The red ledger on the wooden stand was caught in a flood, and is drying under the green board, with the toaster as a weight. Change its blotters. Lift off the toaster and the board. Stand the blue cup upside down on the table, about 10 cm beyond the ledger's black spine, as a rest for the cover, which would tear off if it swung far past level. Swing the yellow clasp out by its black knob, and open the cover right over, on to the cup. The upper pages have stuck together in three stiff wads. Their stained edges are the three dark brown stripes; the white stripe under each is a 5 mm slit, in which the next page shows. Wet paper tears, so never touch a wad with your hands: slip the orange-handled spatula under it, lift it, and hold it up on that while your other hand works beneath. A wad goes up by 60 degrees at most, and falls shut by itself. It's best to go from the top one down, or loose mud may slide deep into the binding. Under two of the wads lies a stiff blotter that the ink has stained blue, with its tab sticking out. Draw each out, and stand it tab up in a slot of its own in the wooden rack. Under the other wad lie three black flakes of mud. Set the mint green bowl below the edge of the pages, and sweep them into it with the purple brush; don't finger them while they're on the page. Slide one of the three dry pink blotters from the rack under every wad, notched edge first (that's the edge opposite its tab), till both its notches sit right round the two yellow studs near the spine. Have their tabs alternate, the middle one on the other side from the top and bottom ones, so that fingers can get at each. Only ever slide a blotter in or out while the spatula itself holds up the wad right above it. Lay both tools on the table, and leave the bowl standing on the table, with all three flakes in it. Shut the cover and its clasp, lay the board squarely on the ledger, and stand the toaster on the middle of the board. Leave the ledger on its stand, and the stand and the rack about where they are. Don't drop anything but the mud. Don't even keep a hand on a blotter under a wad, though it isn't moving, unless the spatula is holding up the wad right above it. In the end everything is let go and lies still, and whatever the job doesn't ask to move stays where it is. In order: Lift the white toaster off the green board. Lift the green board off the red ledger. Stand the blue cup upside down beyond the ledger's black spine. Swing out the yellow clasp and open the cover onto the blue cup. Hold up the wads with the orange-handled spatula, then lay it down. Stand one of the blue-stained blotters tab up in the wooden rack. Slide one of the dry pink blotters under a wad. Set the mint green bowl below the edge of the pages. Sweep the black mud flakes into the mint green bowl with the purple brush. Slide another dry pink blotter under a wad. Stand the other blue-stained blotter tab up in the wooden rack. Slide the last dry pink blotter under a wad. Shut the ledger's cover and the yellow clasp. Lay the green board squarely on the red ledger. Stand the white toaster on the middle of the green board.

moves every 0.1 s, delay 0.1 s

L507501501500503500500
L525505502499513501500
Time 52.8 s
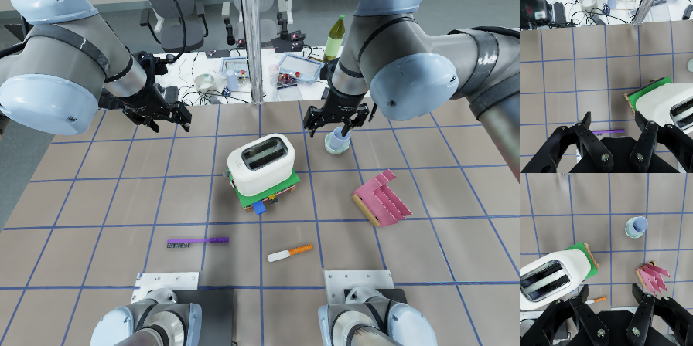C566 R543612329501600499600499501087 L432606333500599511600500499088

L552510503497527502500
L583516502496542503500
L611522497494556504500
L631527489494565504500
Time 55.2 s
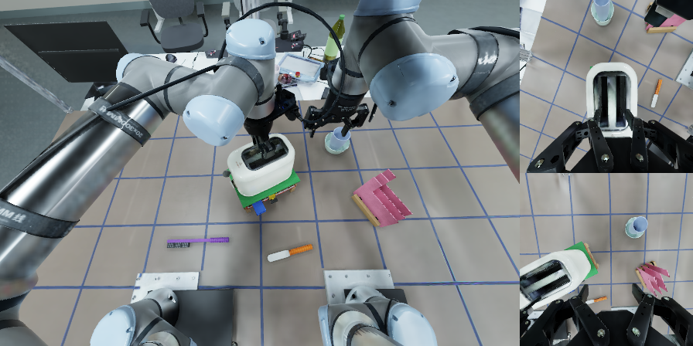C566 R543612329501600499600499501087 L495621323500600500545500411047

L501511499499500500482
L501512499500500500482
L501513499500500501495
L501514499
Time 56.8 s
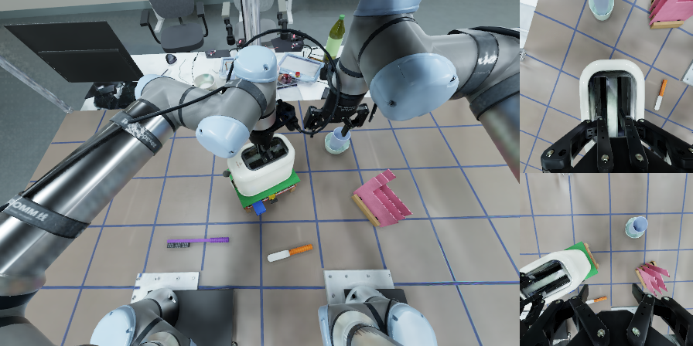C566 R543612329501600499600499501087 L496630323500600500545500411029

L499506499
L499506499
L499506499
L499506499
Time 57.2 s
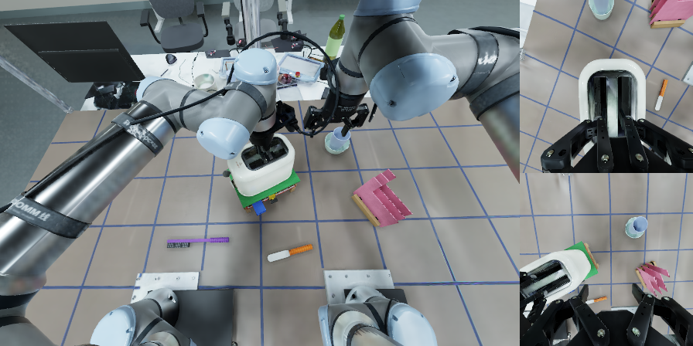C566 R543612329501600499600499501087 L496631323500600500545500411029

L499506500
L499506500
L499506500
L499505499
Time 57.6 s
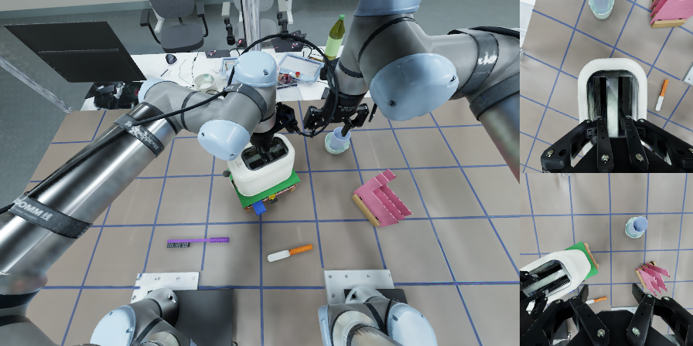C566 R543612329501600499600499501087 L496632323500600500545500411029

L499505499
L499504499
L499503499
L499502499
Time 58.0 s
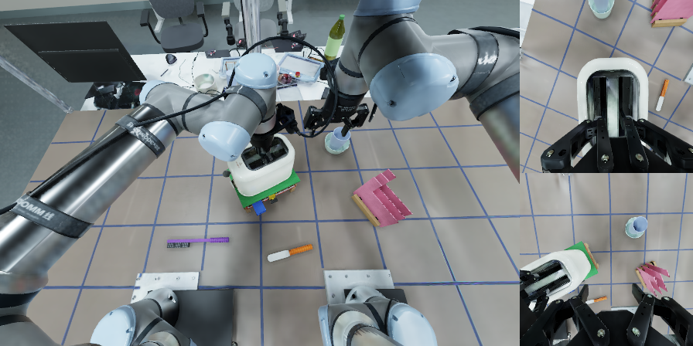C566 R543612329501600499600499501087 L496633323500600500545500411029

L499502499
hold
hold
hold
hold
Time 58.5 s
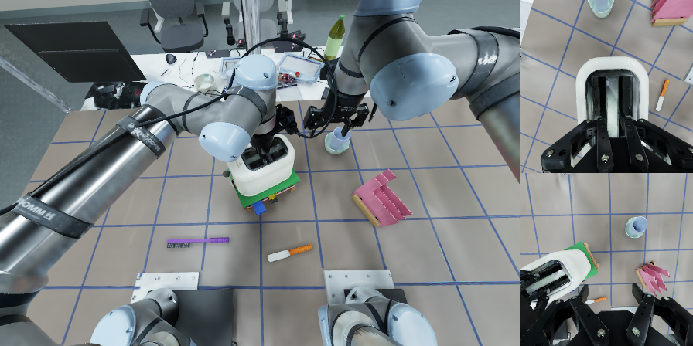C566 R543612329501600499600499501087 L495634323500600500545500411029

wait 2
L500499501500500499471
L500499501500500499471
L500499500500500499471
hold
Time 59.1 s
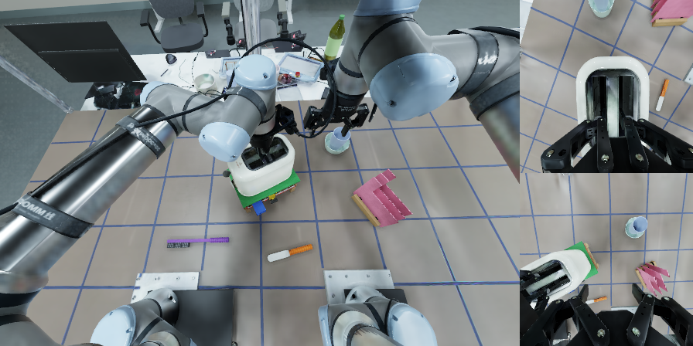C566 R543612329501600499600499501087 L495634323500600500545500411025

L500499499500501500479
L500499499500501500479
L500499499500501500479
hold
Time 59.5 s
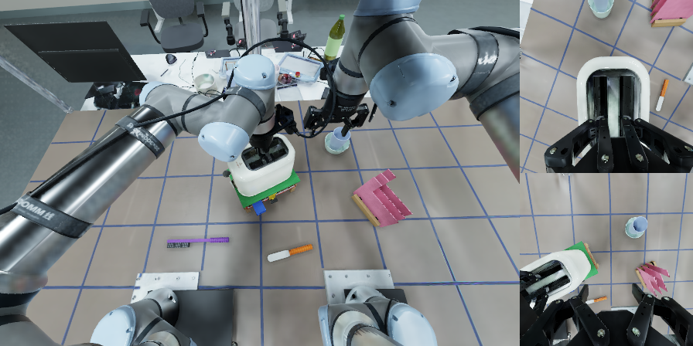C566 R543612329501600499600499501087 L495634323500600500545500411021

hold
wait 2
L496481502
L492463504
L477451510
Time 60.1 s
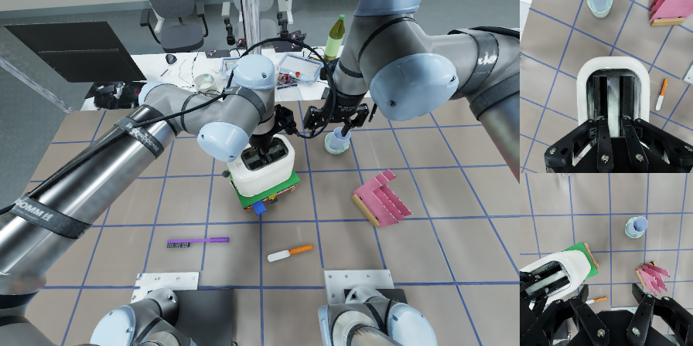C566 R543612329501600499600499501087 L495633323500600500544500410021

L463445515500501500490
L451445519
L443446521500502500490
L454459517
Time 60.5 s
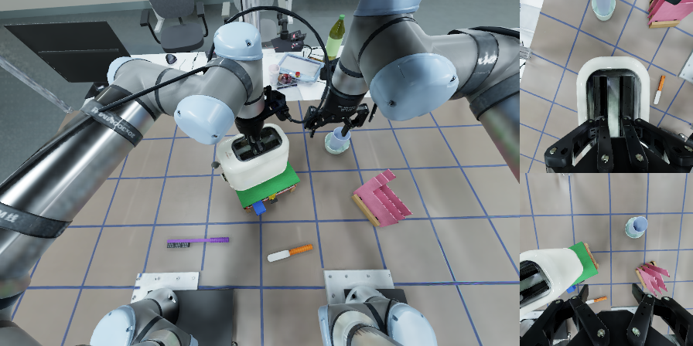C566 R543612329501600499600499501087 L488621326500600499544499410021

L468472512
L481483507
L490491504
L496496503
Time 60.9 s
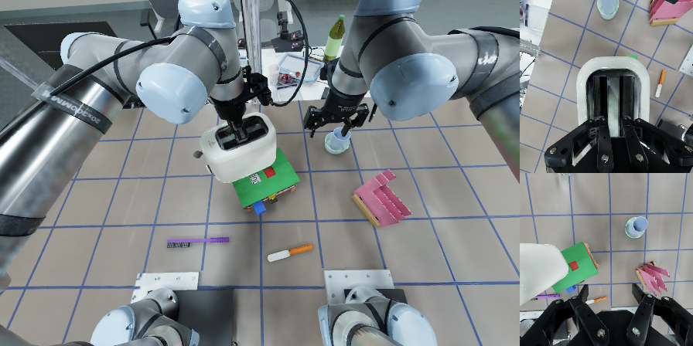C566 R543612329501600499600499501087 L478613329500600499543499410021

hold
L503502500
L504503499
L500506502
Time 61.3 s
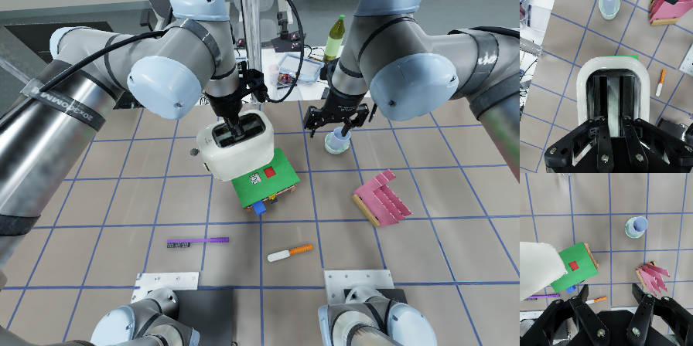C566 R543612329501600499600499501087 L477611330500600500543500410021

L490513510500502500490
L474523522500505500490
L453536536500507500490
L431549548500510500490
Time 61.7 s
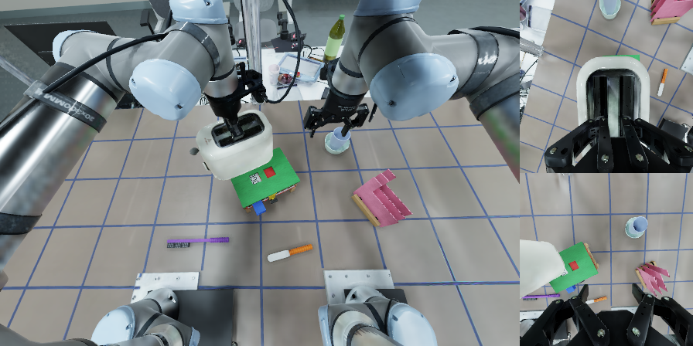C566 R543612329501600499600499501087 L475613332500600500541500409021

L410560556500513500490
L425550544499510500490
L411556544499512501490
L398562542499513500490
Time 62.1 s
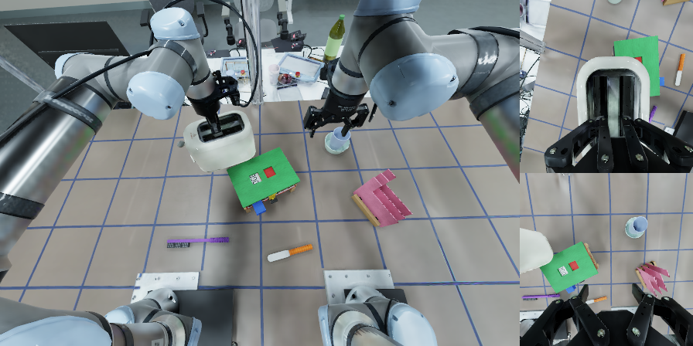C566 R543612329501600499600499501087 L457625344500600500533500406021

L416551532500511500490
L401559530500512500490
L391563525500513500490
L412552518499511500490
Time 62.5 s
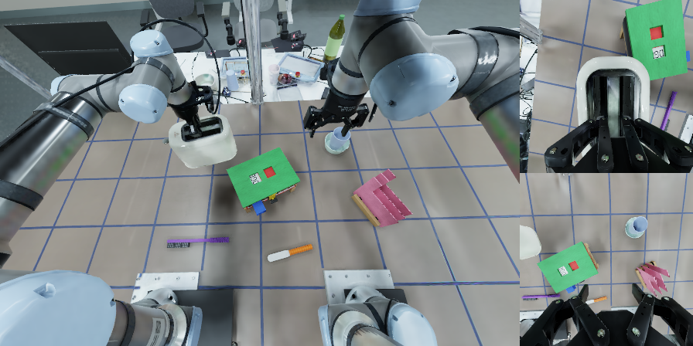C566 R543612329501600499600499501087 L435638353500600500524500403021

L402556513499512500490
L399557507499513500490
L395559502499513500490
L398557497500512500490
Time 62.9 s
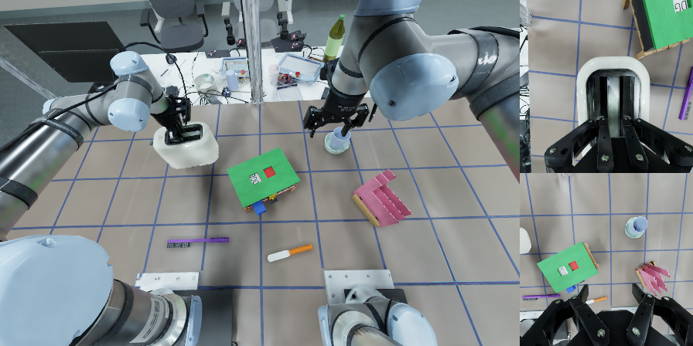C566 R543612329501600499600499501087 L408652357500600500512500401021

L412549493500511500490
L434538492500508500490
L457525493499505500490
L475516495499503500490
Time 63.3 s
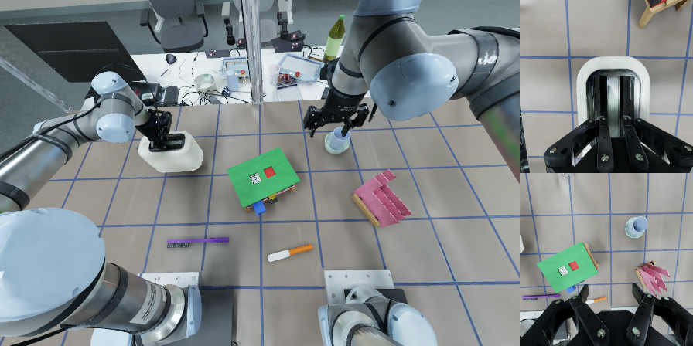C566 R543612329501600499600499501087 L389663356500600501504501400021

L487509497
L494506498
L497504498
L499504498
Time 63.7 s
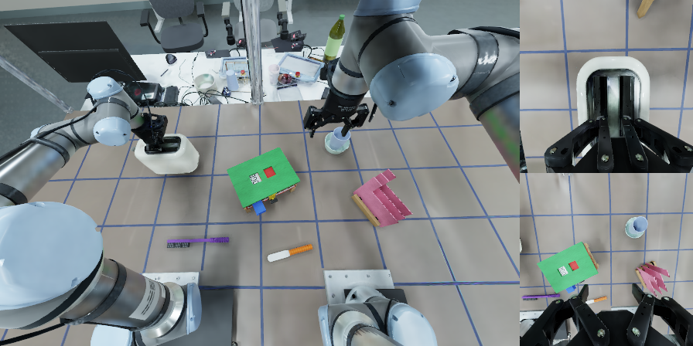C566 R543612329501600499600499501087 L386665356500600500503500400021

L500503498
L500502499
hold
hold
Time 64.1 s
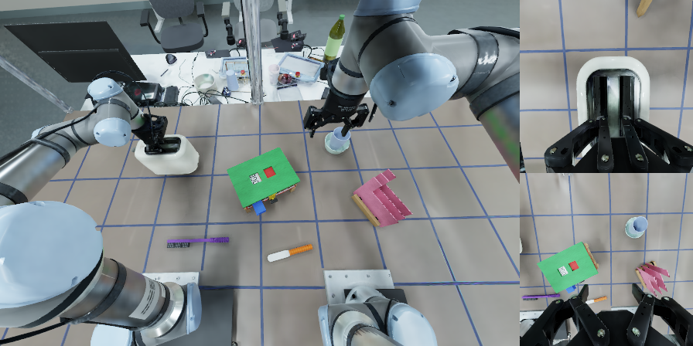C566 R543612329501600499600499501087 L385665355500600500502500400021

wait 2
L500504500
L500508500
L500510500
L500511500
L500510500
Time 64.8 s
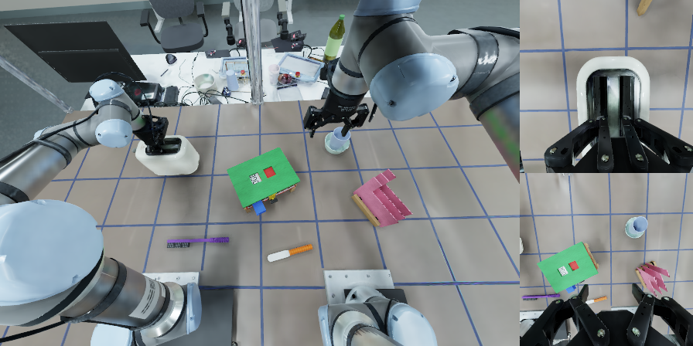C566 R543612329501600499600499501087 L385667355500600500502500400021

L500508500
L500505500
L500503500
L500502500500500500514
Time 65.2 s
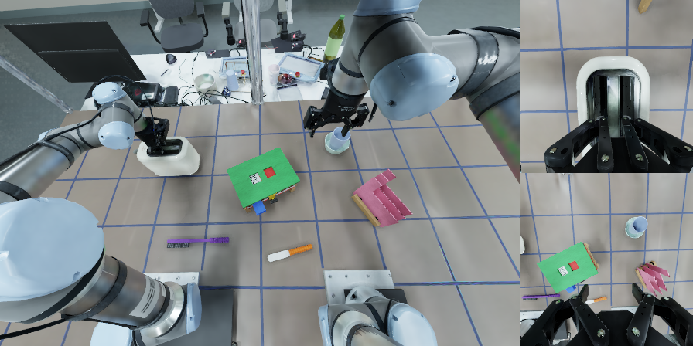C566 R543612329501600499600499501087 L385669355500600500502500400021

L500501500500500500508
L500501500500500500508
L500500500500500500508
hold
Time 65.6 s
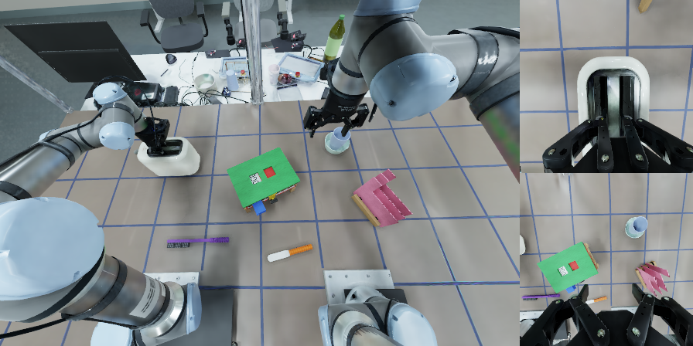C566 R543612329501600499600499501087 L385669356500600500502500400028

hold
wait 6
L503477500
L506454499
L524440494
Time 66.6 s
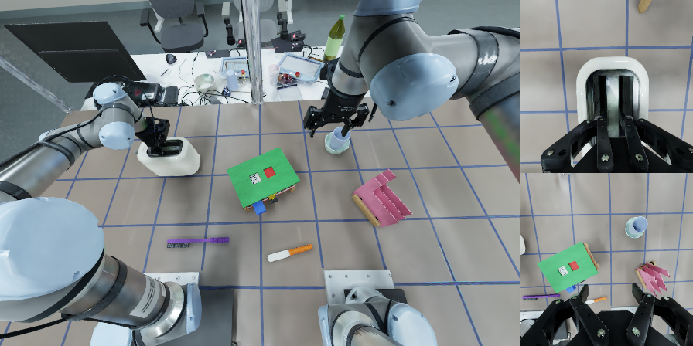C566 R543612329501600499600499501087 L385668355500600499502499400029

L541433489
L539448489
L530464492
L518479495
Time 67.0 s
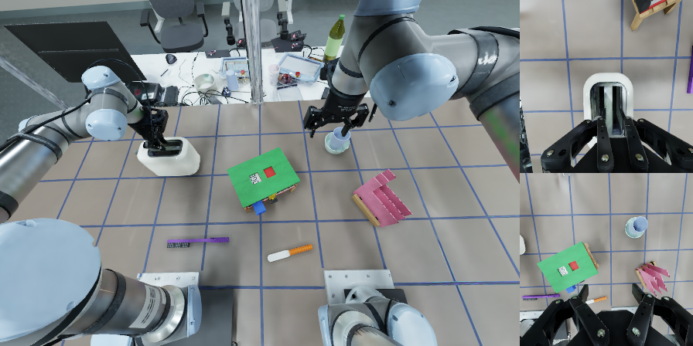C566 R543612329501600499600499501087 L392655353500600499503499400029

L509489498
L505494499
L503497500
L501498501
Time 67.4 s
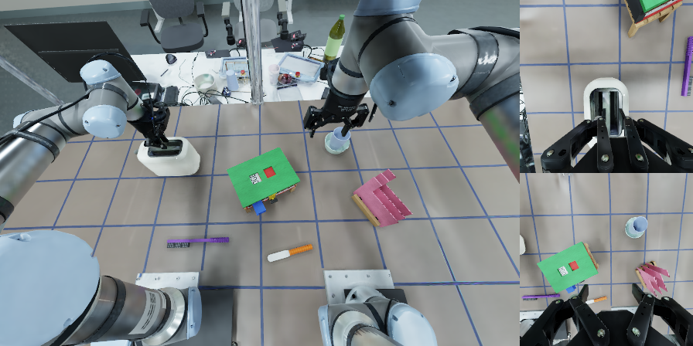C566 R543612329501600499600499501087 L396651352500600499503499400029

hold
hold
L511501501500504500500
L543504501500514500500
L589508499500528500500
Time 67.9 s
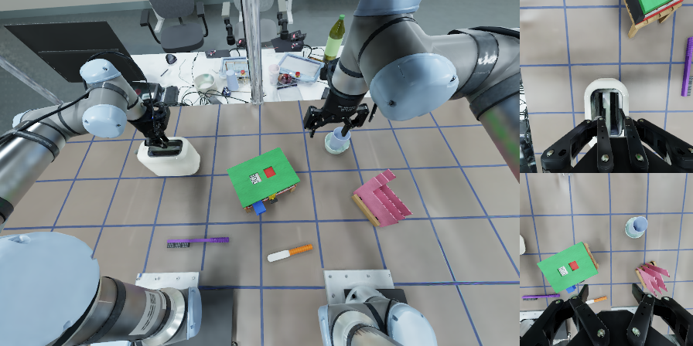C566 R543612329501600499600499501087 L397650352500600500502500400029

L639512491500544500500
L623512490500539500500
L654515476500549500500
L616513477500537500500
